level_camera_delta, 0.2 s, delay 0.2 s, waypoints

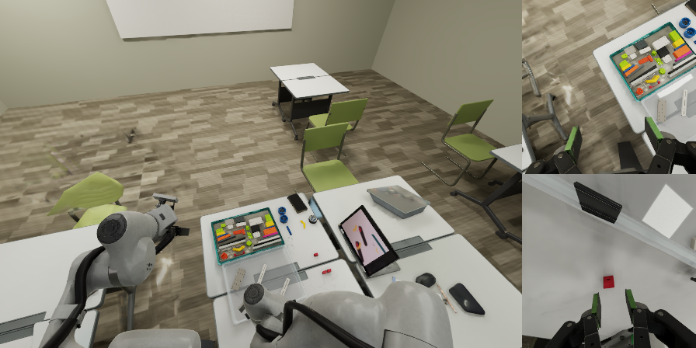R 53 1083 159, 20 97 -16, 62 0 78, 38. L -324 741 428, 4 87 49, 100 1 -9, 88. Camera 1137, 1 71 70, 100 -1 0

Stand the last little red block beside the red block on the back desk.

R502501492500500500499
